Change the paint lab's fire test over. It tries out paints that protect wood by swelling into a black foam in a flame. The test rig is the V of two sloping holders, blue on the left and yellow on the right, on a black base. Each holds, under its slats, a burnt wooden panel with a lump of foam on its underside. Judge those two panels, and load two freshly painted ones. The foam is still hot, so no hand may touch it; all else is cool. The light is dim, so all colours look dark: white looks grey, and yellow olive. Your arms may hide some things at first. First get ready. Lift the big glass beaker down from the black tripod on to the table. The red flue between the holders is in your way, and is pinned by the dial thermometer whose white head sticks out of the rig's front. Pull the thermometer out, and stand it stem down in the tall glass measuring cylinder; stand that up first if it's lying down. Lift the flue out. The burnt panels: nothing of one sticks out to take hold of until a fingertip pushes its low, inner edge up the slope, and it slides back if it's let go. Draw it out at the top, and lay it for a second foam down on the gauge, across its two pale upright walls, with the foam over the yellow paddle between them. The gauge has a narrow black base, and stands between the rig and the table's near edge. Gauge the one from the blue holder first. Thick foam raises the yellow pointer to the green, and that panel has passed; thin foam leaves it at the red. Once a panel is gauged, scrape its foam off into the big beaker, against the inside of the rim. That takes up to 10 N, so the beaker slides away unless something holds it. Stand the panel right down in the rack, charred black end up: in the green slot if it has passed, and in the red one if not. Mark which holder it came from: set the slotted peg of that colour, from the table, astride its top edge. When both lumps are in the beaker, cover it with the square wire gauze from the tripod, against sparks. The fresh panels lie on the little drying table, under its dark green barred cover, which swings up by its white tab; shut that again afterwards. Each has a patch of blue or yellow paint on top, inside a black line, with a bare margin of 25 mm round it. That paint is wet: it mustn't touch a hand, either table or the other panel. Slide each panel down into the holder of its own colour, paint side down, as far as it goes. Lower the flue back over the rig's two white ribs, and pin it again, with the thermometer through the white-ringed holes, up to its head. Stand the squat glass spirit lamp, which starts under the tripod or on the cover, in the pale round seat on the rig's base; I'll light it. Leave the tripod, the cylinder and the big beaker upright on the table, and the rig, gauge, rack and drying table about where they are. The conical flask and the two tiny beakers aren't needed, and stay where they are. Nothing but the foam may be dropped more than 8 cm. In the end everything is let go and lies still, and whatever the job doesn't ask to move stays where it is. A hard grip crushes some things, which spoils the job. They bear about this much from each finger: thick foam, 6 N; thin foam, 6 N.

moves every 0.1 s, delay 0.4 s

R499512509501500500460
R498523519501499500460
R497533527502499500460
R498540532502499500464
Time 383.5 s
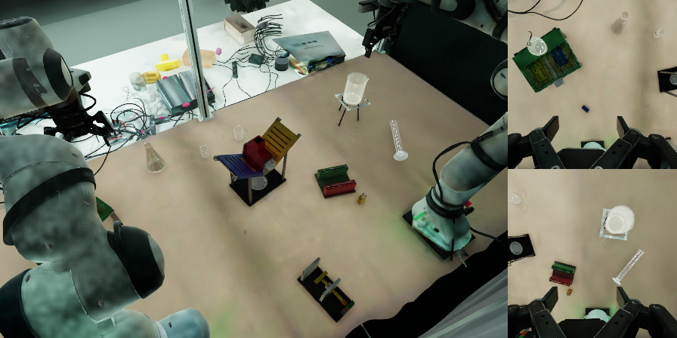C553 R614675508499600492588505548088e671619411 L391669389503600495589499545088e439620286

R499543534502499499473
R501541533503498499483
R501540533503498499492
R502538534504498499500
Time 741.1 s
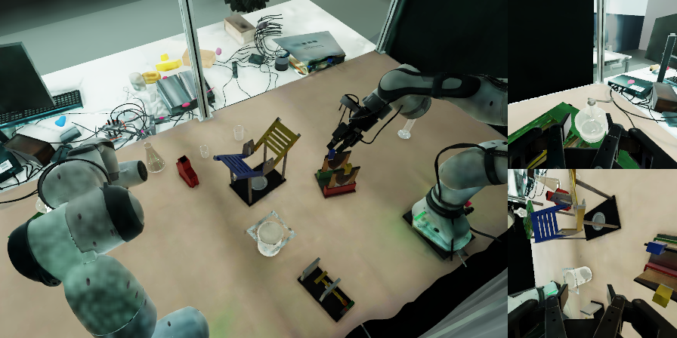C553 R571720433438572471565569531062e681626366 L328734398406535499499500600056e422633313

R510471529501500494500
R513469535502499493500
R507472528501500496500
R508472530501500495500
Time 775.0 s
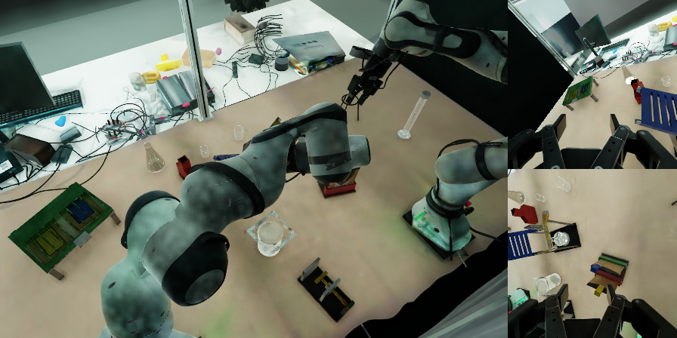C553 R591698470463591479581542540062e672621380 L489688392413545519543554572070e465628304

L454495492495502498500
L453495491495502497500
L453496491494503497500
L448497490493503496500
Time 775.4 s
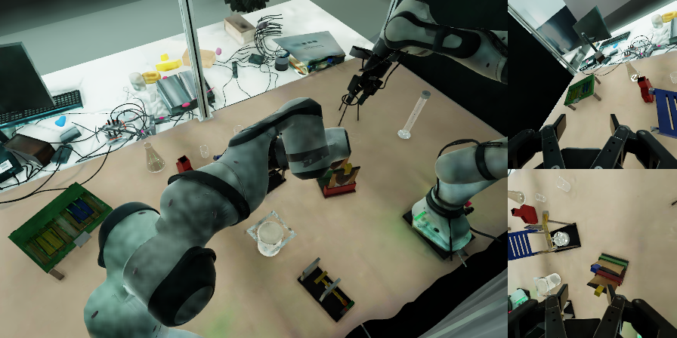C553 R591698470463591479581542540062e672621380 L477686392414549516545556569070e460623295

L456497491494503497500
L455497490494502497500
L454497490494502497500
L450498490493502496500
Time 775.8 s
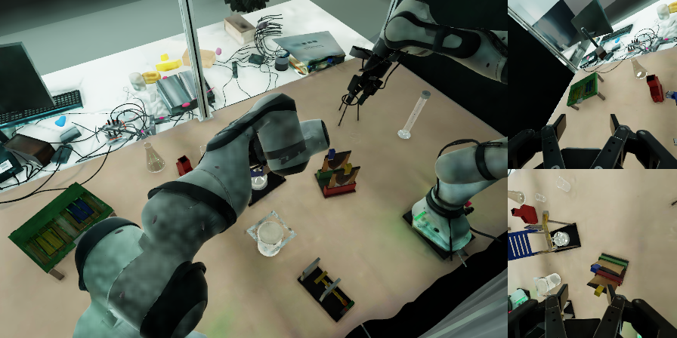C553 R591698470463591479581542540062e672621380 L464685391416552513547558566070e457621287

L458499491495503496500
L457498491495503496500
L456498490494503496500
L452498490493502496500
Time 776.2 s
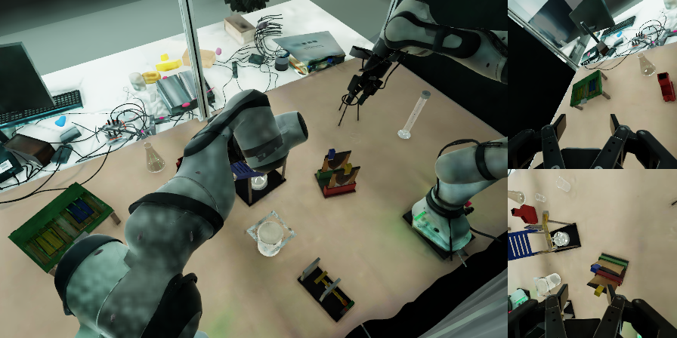C553 R591698470463591479581542540062e672621380 L452683391417555510548561563070e455620281

L460499490494502496500
L459500491494502496500
L458500491494503495500
L453500491493503495500
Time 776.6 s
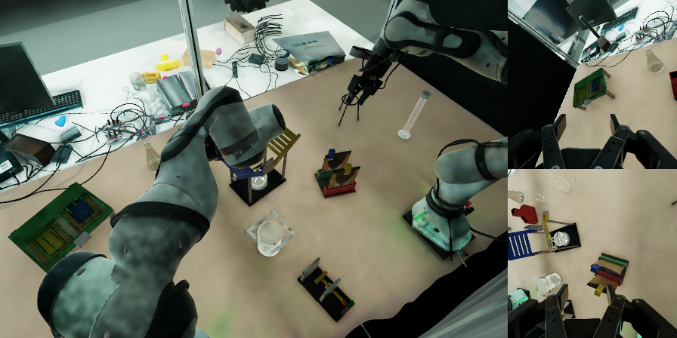C553 R591698470463591479581542540062e672621380 L440682390419559506550562561070e453619276

L461500491494502496500
L460500491494502496500
L460500491494503495500
L455500492494503495500
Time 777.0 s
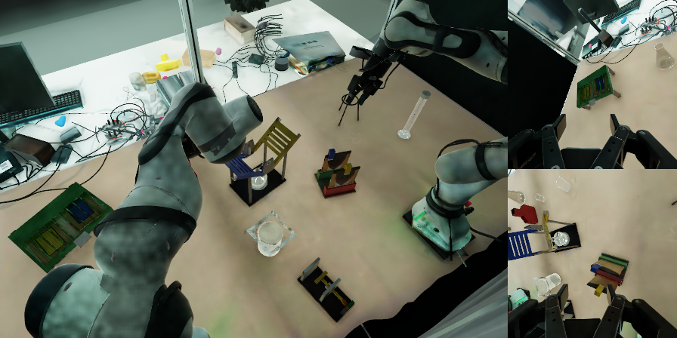C553 R591698470463591479581542540062e672621380 L428681389421562502552564557070e452619273

L462500492495503495500
L461500492494502495500
L461499492494502495500
L456498493493502495500
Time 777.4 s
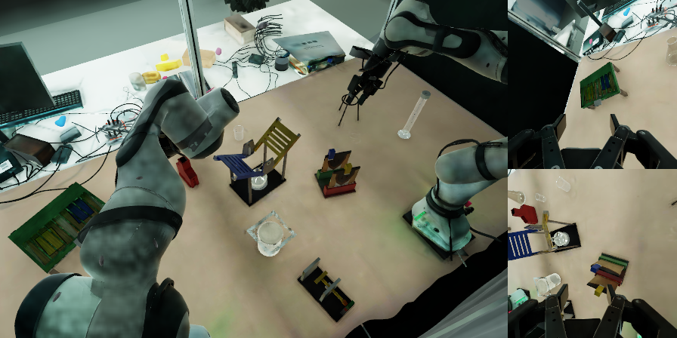C553 R591698470463591479581542540062e672621380 L415679389423564498553565554070e450619272

L464498495495503495500
L463497497495503495500
L461497498494503494500
L457496498493502494500
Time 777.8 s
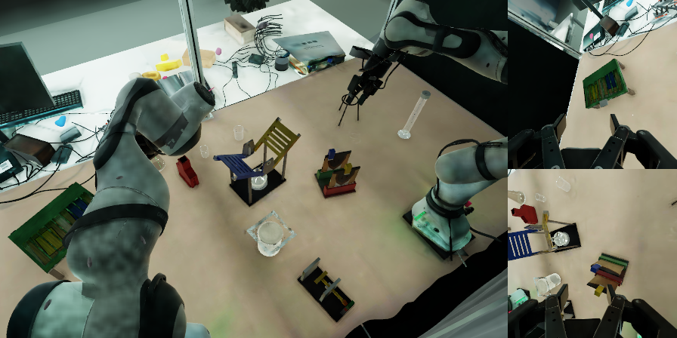C553 R591698470463591479581542540062e672621380 L403679387426567494555566551070e449619272

L464498500495502495500
L462499502494502495500
L461500503494502494500
L456499503493502494500
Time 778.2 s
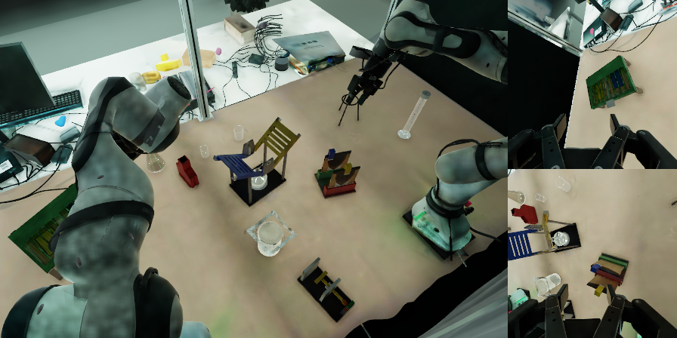C553 R591698470463591479581542540062e672621380 L391678385428569490557567548070e447619272

L463499504494502495500
L461499504494502495500
L459500504494502494500
L454499503493502494500
